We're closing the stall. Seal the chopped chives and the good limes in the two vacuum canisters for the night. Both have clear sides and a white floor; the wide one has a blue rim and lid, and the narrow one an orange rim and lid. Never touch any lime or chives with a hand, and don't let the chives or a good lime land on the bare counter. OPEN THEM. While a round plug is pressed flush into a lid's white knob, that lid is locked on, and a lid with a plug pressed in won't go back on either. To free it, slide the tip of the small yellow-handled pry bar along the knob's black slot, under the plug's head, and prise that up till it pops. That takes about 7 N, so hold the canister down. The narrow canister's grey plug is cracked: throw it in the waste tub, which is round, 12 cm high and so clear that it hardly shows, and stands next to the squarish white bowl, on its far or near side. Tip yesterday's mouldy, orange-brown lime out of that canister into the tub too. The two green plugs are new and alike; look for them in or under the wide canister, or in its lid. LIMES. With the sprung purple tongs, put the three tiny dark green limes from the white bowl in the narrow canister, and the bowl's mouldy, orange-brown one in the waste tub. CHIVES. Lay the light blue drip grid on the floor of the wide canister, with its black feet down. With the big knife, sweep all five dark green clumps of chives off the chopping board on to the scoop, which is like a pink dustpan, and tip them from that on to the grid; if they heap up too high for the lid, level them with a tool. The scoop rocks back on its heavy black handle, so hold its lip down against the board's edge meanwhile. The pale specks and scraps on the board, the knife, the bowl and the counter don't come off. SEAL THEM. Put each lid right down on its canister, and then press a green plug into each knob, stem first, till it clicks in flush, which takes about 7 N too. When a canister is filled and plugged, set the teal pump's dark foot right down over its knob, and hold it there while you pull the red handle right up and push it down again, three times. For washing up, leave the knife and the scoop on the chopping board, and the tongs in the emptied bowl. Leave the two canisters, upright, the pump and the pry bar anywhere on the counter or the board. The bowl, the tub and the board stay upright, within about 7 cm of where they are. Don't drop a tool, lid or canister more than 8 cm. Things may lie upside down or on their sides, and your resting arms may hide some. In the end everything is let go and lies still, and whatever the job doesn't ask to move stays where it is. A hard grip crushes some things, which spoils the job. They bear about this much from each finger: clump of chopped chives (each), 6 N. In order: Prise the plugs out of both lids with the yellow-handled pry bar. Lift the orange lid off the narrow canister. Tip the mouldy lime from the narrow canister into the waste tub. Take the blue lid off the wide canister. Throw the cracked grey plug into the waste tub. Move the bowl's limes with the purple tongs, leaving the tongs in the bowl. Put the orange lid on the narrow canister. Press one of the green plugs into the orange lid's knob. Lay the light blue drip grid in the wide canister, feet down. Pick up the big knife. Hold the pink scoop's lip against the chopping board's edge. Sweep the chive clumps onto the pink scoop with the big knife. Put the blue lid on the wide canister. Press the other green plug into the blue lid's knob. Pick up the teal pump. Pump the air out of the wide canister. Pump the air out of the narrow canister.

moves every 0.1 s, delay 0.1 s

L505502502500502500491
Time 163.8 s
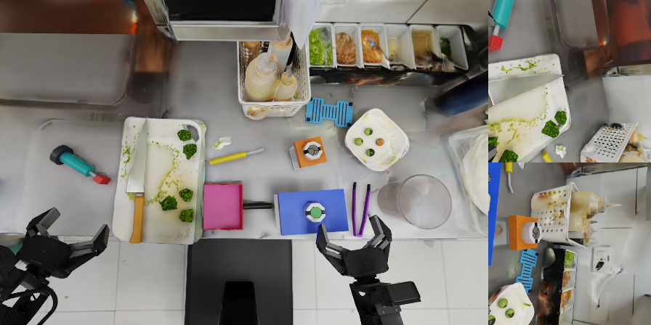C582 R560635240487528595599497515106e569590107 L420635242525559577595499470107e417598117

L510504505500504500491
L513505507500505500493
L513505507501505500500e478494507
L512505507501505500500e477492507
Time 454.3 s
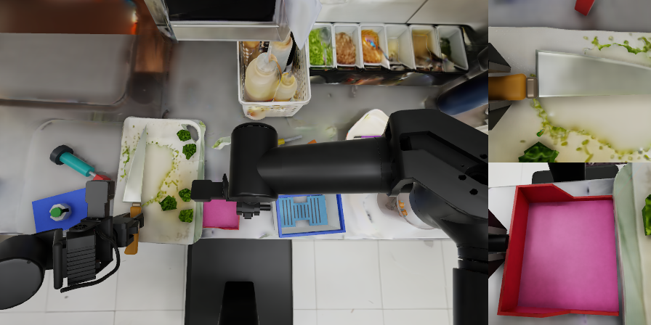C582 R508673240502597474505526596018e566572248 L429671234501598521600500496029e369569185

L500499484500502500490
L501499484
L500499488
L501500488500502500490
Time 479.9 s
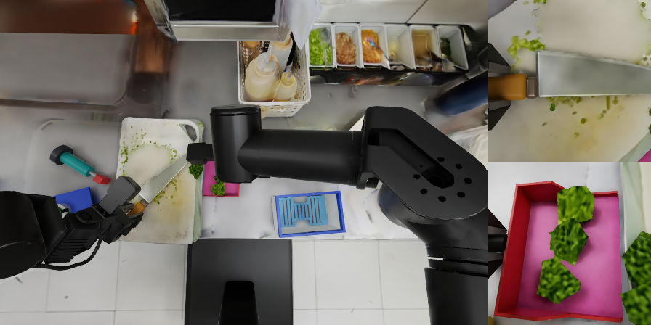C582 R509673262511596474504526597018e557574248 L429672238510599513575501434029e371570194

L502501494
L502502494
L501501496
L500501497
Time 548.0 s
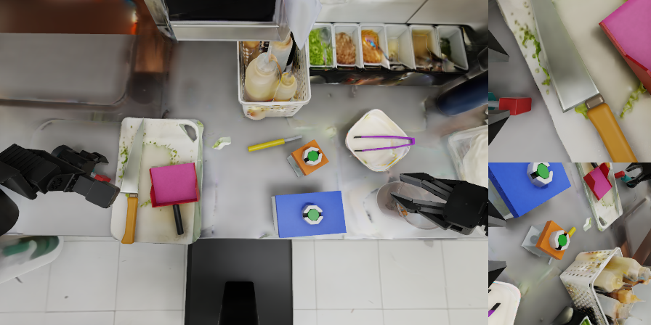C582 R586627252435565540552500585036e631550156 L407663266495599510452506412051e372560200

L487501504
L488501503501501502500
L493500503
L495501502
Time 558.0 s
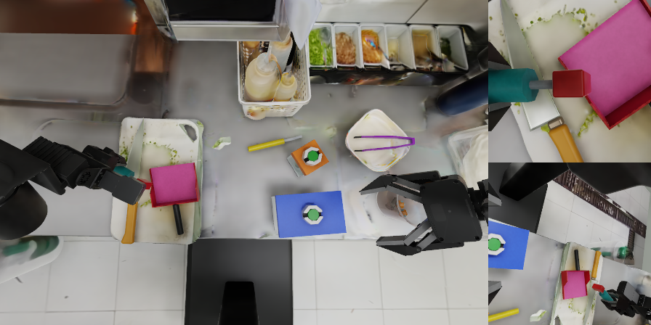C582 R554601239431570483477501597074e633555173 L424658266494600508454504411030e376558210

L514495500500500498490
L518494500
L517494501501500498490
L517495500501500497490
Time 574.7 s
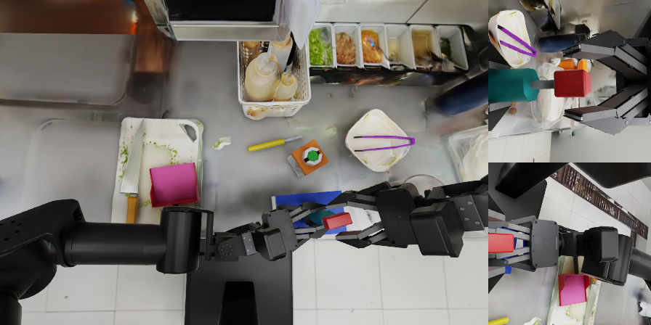C582 R544611236431571483476500597047e633557179 L549631238596515524525499403030e410608222

R498502499500500500462 L500504500
R499500500501500500462 L500504500
R500500500501500500474 L499504500
R500500500500499500490 L499504500
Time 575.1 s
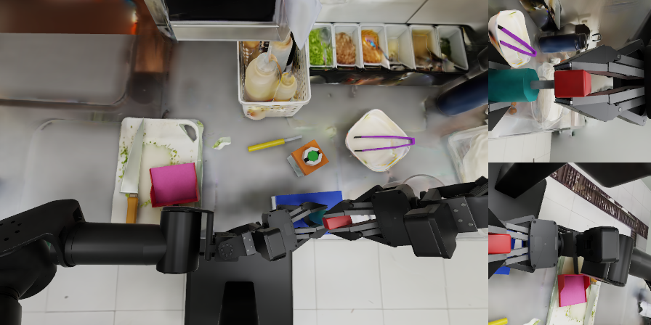C582 R543612236431571483476500597020e633557179 L549631238596515524525499403030e410608222

R500500500500499500489 L499504500
R500500500500500500489 L499504500
L499504500
L500504500
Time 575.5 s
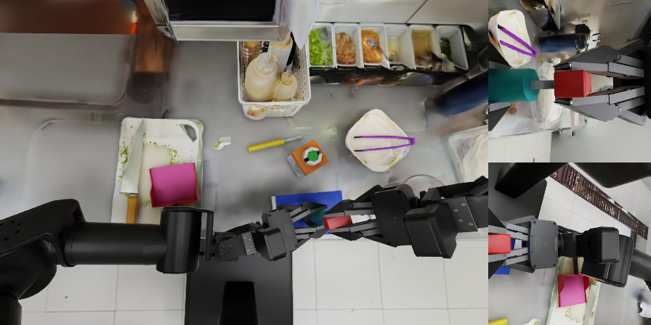C582 R543612236431571483476500597020e633557179 L549631238596515524524499403030e410608222

L500503500
L499503500
L499503500
L500503500
L500503500
L499503500
L499503500
L500503500
L500503500
L499503500
L499503500
R500489500500500500506 L500503500
R500477500 L500503500
R500470500 L499503500
R500470500 L499503500
R500480500 L499503500
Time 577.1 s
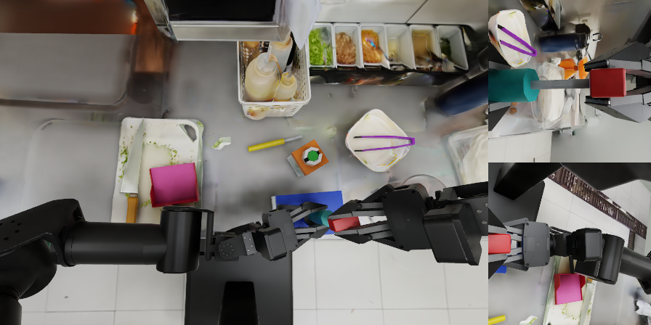C582 R543604236431571483476501597020e633556178 L549631238596515524524499403030e410608222

R500489500 L499503500
R499494500 L499503500
R499496500 L499503500
R500497500 L499503500
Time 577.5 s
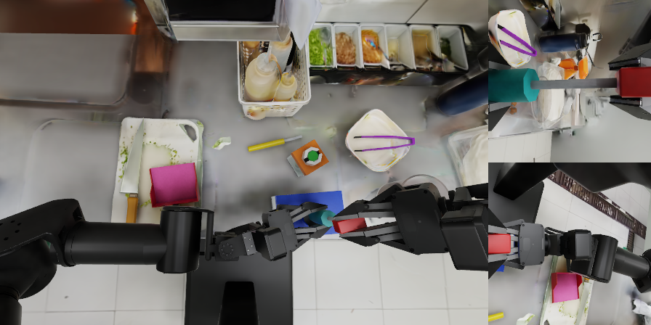C582 R543600236431571483476500597020e633556178 L549631238596515524524499403030e410608222

R500497500 L499503500
R499497500 L499503500
R499497500 L499503500
R500498500 L499504500
L499504500
L499504500
L499504500
L499504500
L499504500
L499505500
R499510500 L499505500
R499518500 L499505500
R500520499 L499503499
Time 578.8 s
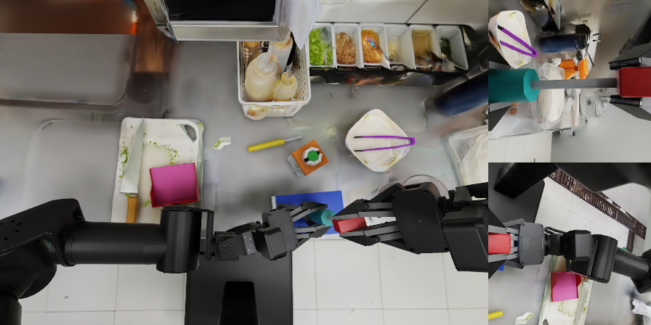C582 R543601236431571483475499597020e633556178 L549631238596515524525500403030e410608222

R501520499 L499503499
R501519499 L500503499
R501518499 L500503499
R501516499 L499503499
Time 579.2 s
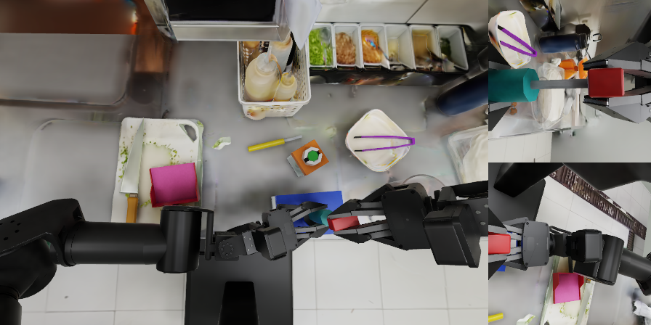C582 R543606236431570483475499597020e633557178 L549631238596515524525500403030e410608222

R501514499 L499503499
R501514499 L500503499
R501514499 L500503499
R501514499 L499503499
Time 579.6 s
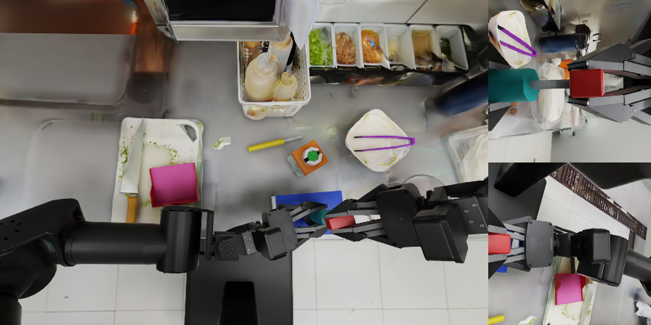C582 R543609236431570483475499597020e633557179 L549631238596515524525500403030e410608222

R501511499 L499503499
R501508499 L500503499
R501507499 L500503499
R501507499 L499503499
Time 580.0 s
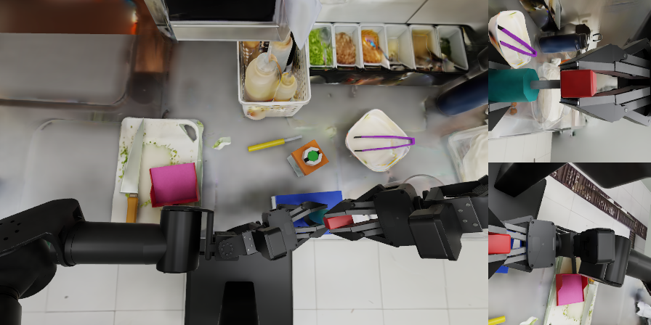C582 R543611236431570483475499597020e633557179 L549631238596515524525500403030e410608222

R501505499 L499503499
R501503499 L500503499
R500502499 L500503499
L499503499
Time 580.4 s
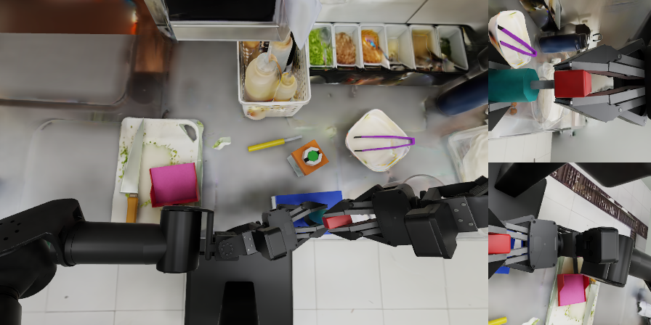C582 R543612236431570483476500597020e633557179 L549631238596515524525500403030e410608222

L499503499
L500503499
L500503499
L499503499
L499503499
L500503499
L500503499
L499503499
R501490499 L499503499
R501478499 L500503499
R500469500 L499503500
R500469500 L499503500
R500479500 L499503500
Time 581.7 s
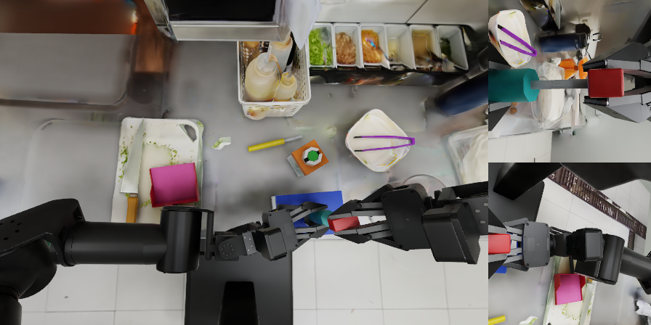C582 R543604236431570483476501597020e633556178 L549631238596515524524500403030e410608222

R500488500 L499503500
R500494500 L499503500
R500496500 L499503500
R500497500 L499503500
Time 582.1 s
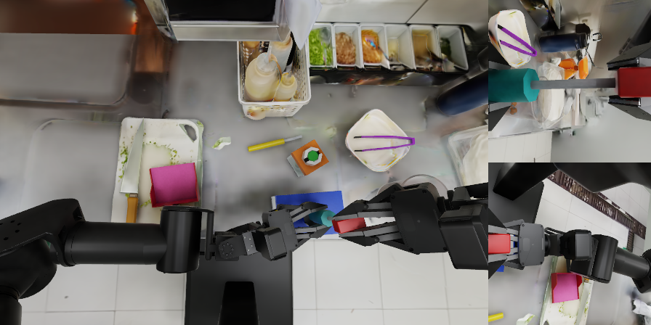C582 R543600236431571483476501597020e633556178 L549631238596515524524500403030e410608222

R500497500 L499503500
R500497500 L499503500
R500498500 L499503500
L499503500
L499503500
L499503500
L499504500
L499504500
L499504500
L499504500
R499510500 L499504500
R499518500 L499504500
R500520500 L499503499
